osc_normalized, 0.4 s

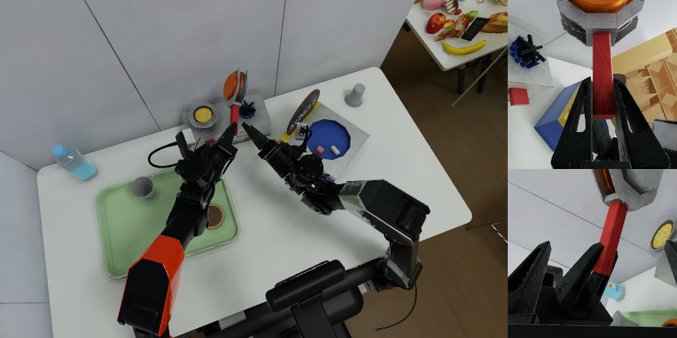R 436 -61 227, 90 39 17, 31 -32 -90, 93. L 455 -18 224, 72 -69 -8, -30 -42 86, 16. Camera 91 58 903, 34 -13 -93, -35 -94 0

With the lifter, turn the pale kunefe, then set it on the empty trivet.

[-0.093, -0.170, -0.169, -0.704, -0.280, 0.066, -1.00, 0.060, -0.033, -0.205, 0.734, -0.292, -0.118, 1.00]
